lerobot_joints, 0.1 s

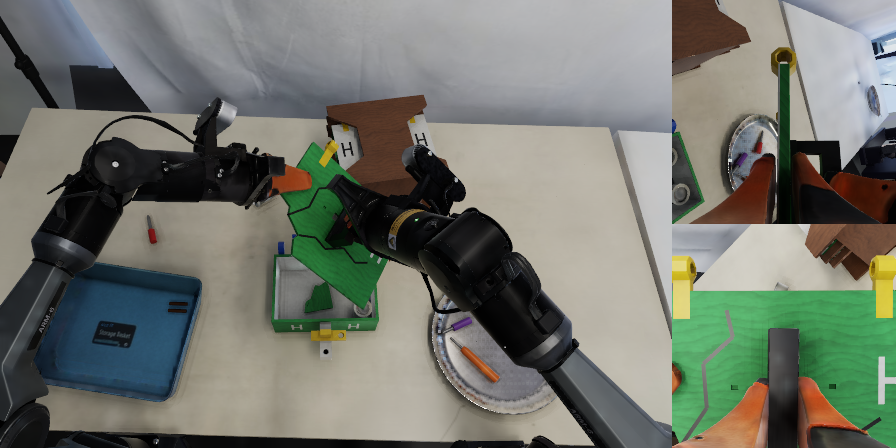R joints 38 82 -87 -5 60 76, 293 -46 350, 55 36 -75, -34 -72 -60, 14. L joints -16 89 -84 -59 61 8, 336 37 365, 29 -83 -47, -27 -54 80, 6. Camera 7 -12 878, 46 -1 -89, 3 -100 2
{"right_j1.pos": 38.3, "right_j2.pos": 82.5, "right_j3.pos": -87.4, "right_j4.pos": -4.7, "right_j5.pos": 60.1, "right_j6.pos": 75.8, "right_grip.pos": 14, "left_j1.pos": -16.3, "left_j2.pos": 88.9, "left_j3.pos": -84.3, "left_j4.pos": -58.9, "left_j5.pos": 60.8, "left_j6.pos": 7.9, "left_grip.pos": 6}

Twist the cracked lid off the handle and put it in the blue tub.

{"right_j1.pos": 37.7, "right_j2.pos": 81.3, "right_j3.pos": -89.3, "right_j4.pos": -4.7, "right_j5.pos": 62.8, "right_j6.pos": 74.5, "right_grip.pos": 0, "left_j1.pos": -16.3, "left_j2.pos": 88.9, "left_j3.pos": -84.3, "left_j4.pos": -58.9, "left_j5.pos": 60.9, "left_j6.pos": 7.9, "left_grip.pos": 0}
